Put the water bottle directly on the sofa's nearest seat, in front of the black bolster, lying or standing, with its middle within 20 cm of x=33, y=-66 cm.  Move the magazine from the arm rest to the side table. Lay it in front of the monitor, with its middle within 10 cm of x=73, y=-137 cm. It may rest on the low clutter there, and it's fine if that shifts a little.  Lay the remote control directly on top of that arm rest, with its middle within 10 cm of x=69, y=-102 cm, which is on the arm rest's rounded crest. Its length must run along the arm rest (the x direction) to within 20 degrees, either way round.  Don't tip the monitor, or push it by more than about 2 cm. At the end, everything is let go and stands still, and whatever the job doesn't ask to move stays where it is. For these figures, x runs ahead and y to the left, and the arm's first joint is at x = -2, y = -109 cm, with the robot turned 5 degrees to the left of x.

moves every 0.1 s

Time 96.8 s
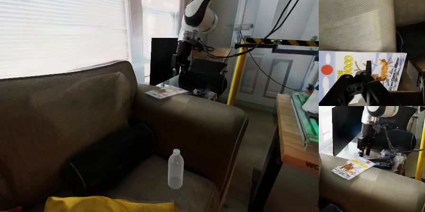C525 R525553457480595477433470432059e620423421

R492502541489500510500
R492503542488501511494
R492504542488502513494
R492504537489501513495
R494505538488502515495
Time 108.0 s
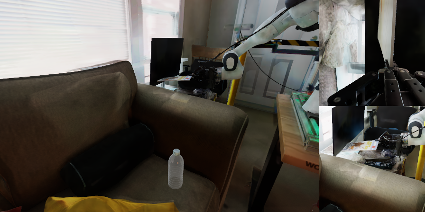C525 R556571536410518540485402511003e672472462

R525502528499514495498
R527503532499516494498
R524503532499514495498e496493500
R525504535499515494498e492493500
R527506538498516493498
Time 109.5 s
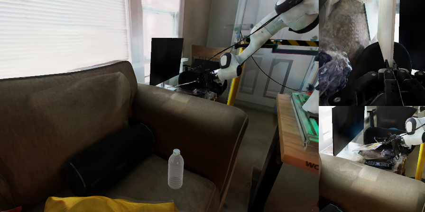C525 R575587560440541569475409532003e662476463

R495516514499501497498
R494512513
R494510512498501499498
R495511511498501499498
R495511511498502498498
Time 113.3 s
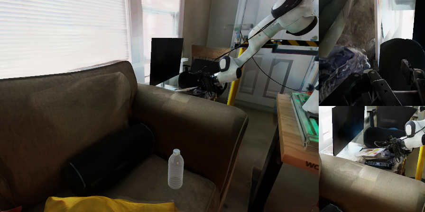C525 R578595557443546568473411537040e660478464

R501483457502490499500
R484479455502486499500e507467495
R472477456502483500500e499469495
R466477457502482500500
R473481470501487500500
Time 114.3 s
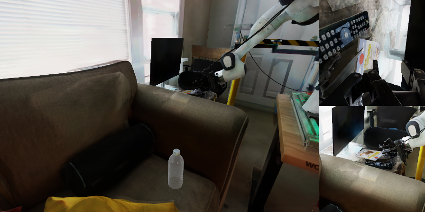C525 R565588531424547545460412525040e663466462

R474485471500485498500
R473485471500484498500e485482496
R475485474500482496500e482480496
R477486477501480493500
R481487482501478490506
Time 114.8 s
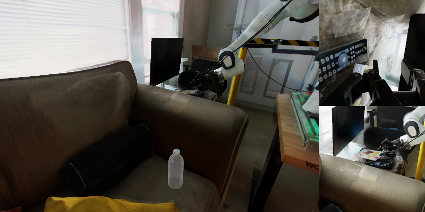C525 R558586521418550526452413515041e660463461

R484487486502477489506
R487488490502477487509
R491490492502478486500
R493492494502478486508
R493492494502477486500
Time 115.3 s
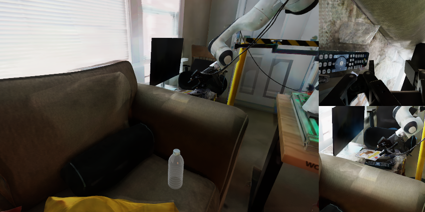C525 R555584517422563503437423497053e651456459

R493492496502477487508
R494492499502477487500
R493493501503478487507
R493495502503477487500
R492497502504477488507
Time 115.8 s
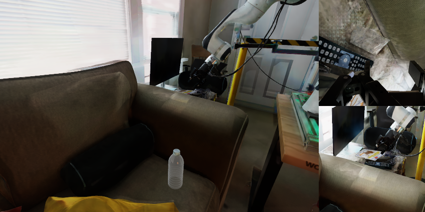C525 R556583516437577485427436475063e639451454

R492499502505477488500
R493500502505477488507
R493501502506477488500
R493502503507477488500
R493503504508478488500
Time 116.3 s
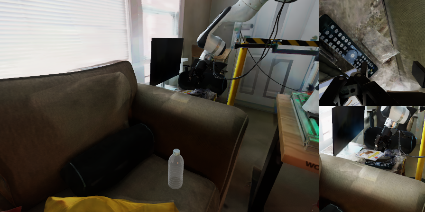C525 R557583517455586477427450453071e631451452

R493504504508478489500
R494506504509477489500
R494508504510477489500
R495510505511477489500
R494511505511477489500
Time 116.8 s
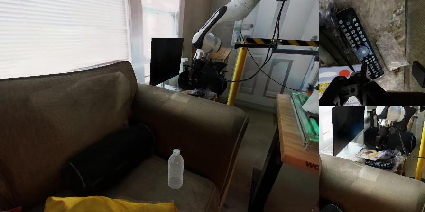C525 R560584519478596481436471429071e623451448

R494512505512476490500
R492511504509481494500
R492512505509482494500
R494513507510480494500
R494512506509483495500
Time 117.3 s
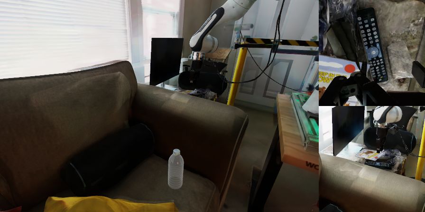C525 R561585521492599490449487415071e617452445

R493513505510482494500
R493514504511480493500
R493513502509482494500
R492511498505487497500
R492509497503491499500
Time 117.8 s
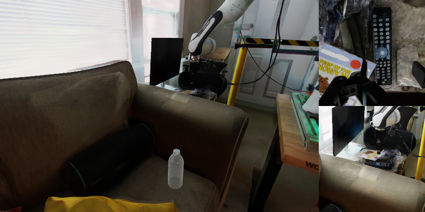C525 R561587523500600499461499408071e613453443

R493507498501493500500
R494507498501493500500
R492507497501494500500
R492506496500495500500
R493505497500497500500
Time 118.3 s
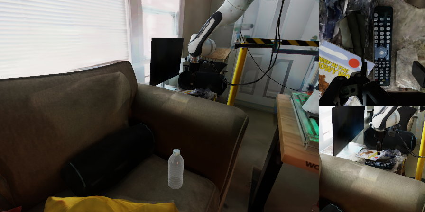C525 R561588523501600500465500406071e612453443

R496503499
R498501502
R499500503
R499499503
R499499502
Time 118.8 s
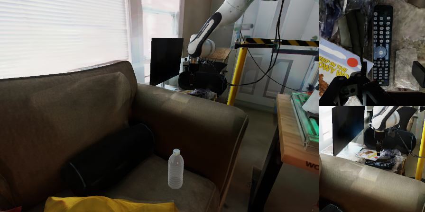C525 R560589523501600500467501406071e612454442

hold
hold
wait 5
R500515499
R501530498
R501530499
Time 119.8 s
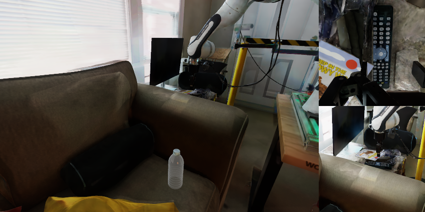C525 R561593522501600499466500406071e611456443

R501538500500500501492
R500542503501500501492
R499533504501499502494
R498534505
R498534505
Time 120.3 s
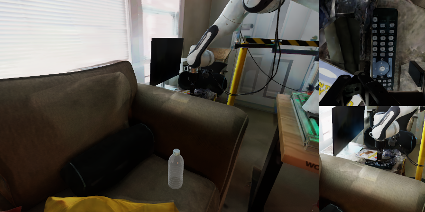C525 R562605521502600499466500406062e610465445

R497531504502500502496
R497529504
R496522504
R496515504
R495508504
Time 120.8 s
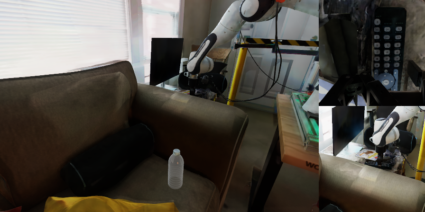C525 R562615521502600499466500406058e609473446

R496503504
R496501503
R497500502
R498500502
R498501501
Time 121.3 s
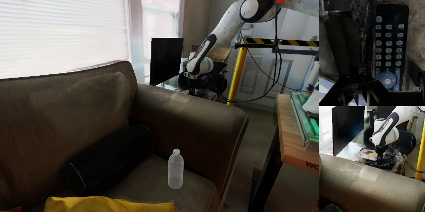C525 R562616522501600500466500406058e609474446

R498501501500499501460
R499501500500499501460
R499500500500499501460
R499500500500500501460
R500497499500500500460e504496502
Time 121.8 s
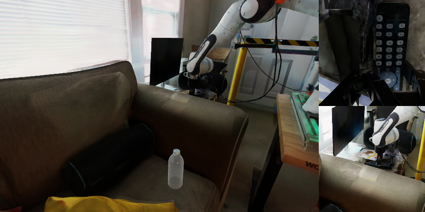C525 R561616522501600500466501406043e609474447

R500497499500500500460
R501497499500500500460
R501497499
R502497499
R502497498
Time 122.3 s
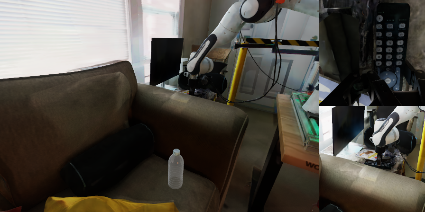C525 R561616522500600500466500406043e610474447

R502497498
R501486493
R499475489
R499453488
R501432488
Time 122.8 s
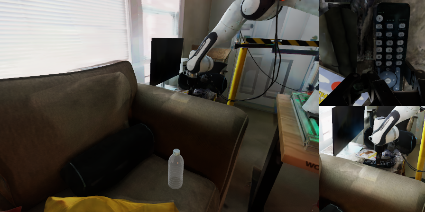C525 R560613522499600501467500405043e610472447

R499418485499503498490
R498412479498505498490
R494413470498509497490
R491417463498511497490
R488421459498513496490
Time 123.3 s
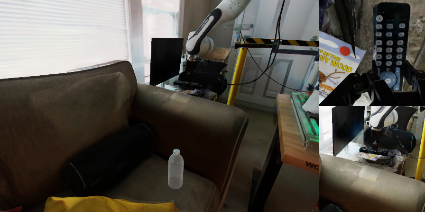C525 R553585520497600501462500407043e611451441

R488424459498514496490
R496445469499510497490
R504466479499507497490
R512485487499505497490
R514496492499504497490
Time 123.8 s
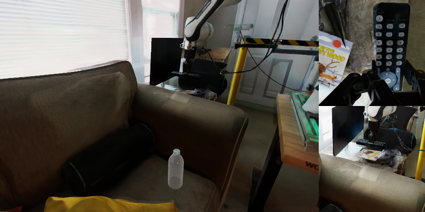C525 R548566511499600501453500412043e612438432

R512498494499503497490
R508496494
R504494494
R501494495
R500494496
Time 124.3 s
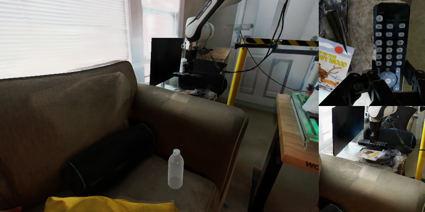C525 R550566510501600501451501413043e611437431

R500497498
hold
hold
R500502500
R499502500
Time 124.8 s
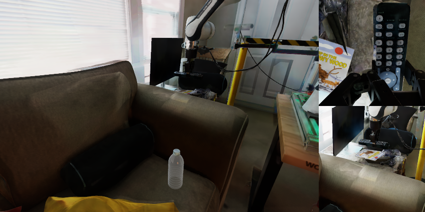C525 R550565509502600500451501413043e612436430

R498501501
R498501501
R498501501
R498501501
R498501501
R499501501
R489501490500501501490
R478500479
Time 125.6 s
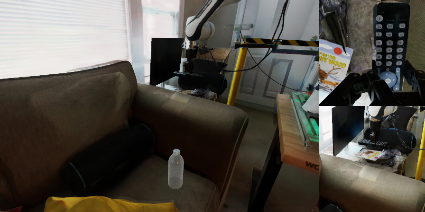C525 R549566508501600500451500413043e611436430

R470500469500503501490
R475500474501503500490
R475500472501504500490
R476499472501505500490
R475498469501506500490
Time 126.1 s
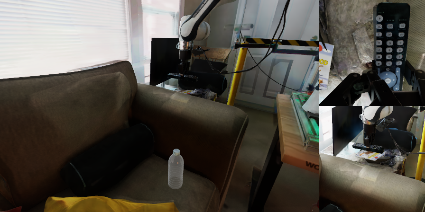C525 R538566497501600499448500415043e607436425

R482498477501505500490
R480498475501505500490
R479497473501506500490
R475497469501506500490
R481497476501505500490
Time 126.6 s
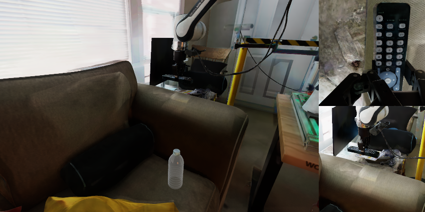C525 R529566487501600499444500417043e604436421

R479498474501504500490
R478498474501505500490
R476499473501505500490
R476505473501505500490
R478510478502505500490
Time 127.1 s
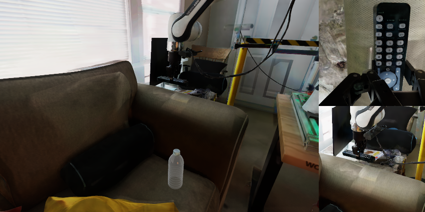C525 R520566475501600499440500420043e601437417

R483513485502504500490
R488518494502503500490
R493521501
R495521506
R495520507
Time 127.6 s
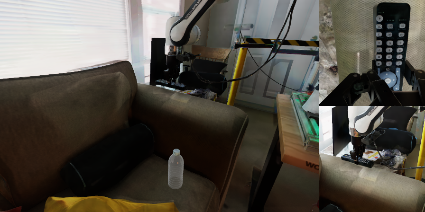C525 R518571471502600499439500421043e598439415

R494517507
R493514507
R492513507
R492513506
R493513506
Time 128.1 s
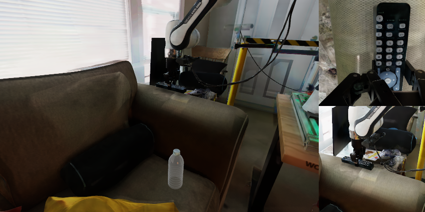C525 R519575471502600499439501421043e597441416

R493511506
R493509506
R492506506
R492505506
R493505505
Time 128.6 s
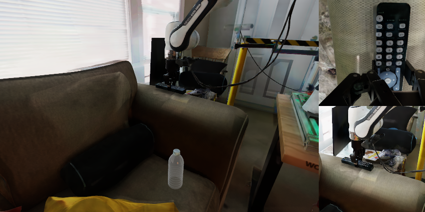C525 R518576471501600500438501421043e597442416

R494505504
R496504503
R498503502
hold
hold
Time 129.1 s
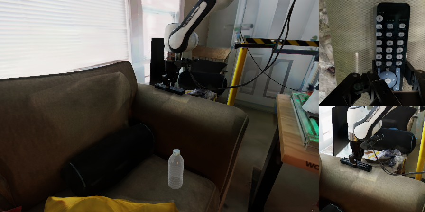C525 R516577472501600500437501422043e596444416

hold
R502499500
R502499500
R502499500
R502499500
R502499500
R502499500
R501499500
R501499500500500500528
R501499499500500500528
R501499499500500500528
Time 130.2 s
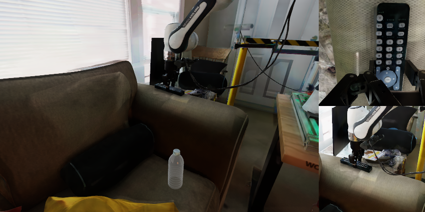C525 R516577473501600500437501422055e596444417

R501499499500500500520
R501499499500500500511
hold
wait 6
R502500499
R502482499
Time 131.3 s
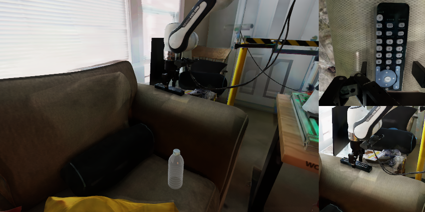C525 R516577473501600500437501422071e596444417

R501465499
R505449496
R511440492
R520437485499500498510
R527438480499500498510
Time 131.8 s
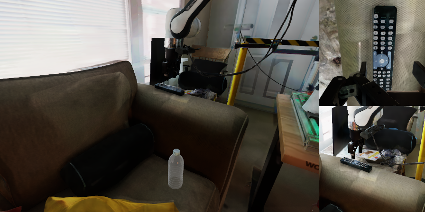C525 R517559472499600501437500422077e602433413

R532440476499500498515
R535441473499500498507
R528459478500500498506
R520476485
R512492491
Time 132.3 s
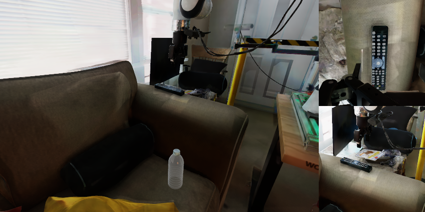C525 R525541465499600500438500422088e613420407

R507501496
R503503499
hold
R497500502
R497499502
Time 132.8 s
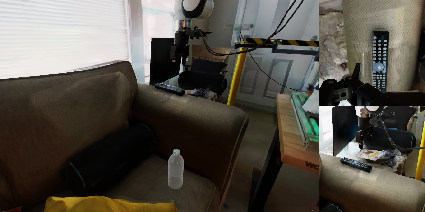C525 R527542464501600500438501422088e614419406

R497499502
R497499502
R497500502
R497500502
R498500502
R498501502
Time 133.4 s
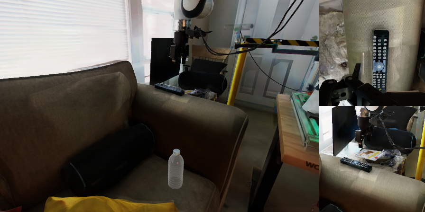C525 R527541464501600501438501422088e614419406

R498502501
R499502501
hold
hold
hold
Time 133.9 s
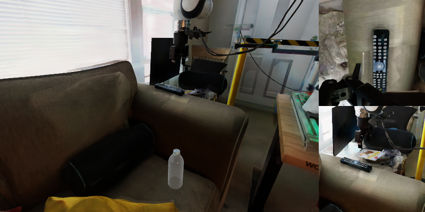C525 R526542465501600501438501422088e613419406

hold
hold
hold
hold
hold
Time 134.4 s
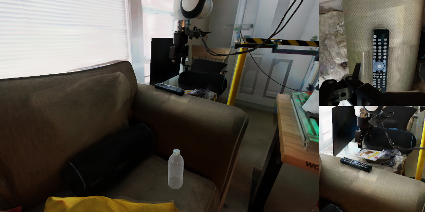C525 R526542465501600501438501422088e613419406

hold
hold
hold
hold
hold
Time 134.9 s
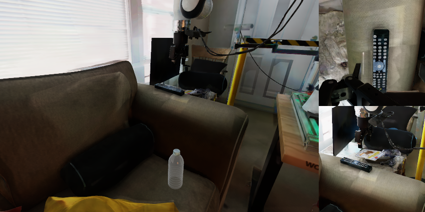C525 R526542465501600501438501422088e613419406

done
